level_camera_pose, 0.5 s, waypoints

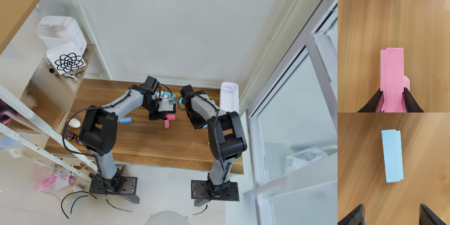R 142 881 443, 25 97 8, 36 -2 -93, 53. L -25 847 462, 52 86 -1, -4 1 -100, 19. Camera 943, -1 87 50, 100 1 0
R536720361525597508536498407053 L494712365552586499496501400019

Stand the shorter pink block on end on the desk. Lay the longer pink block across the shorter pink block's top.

R540717362538591518543500410054 L493715364550587498496500400013
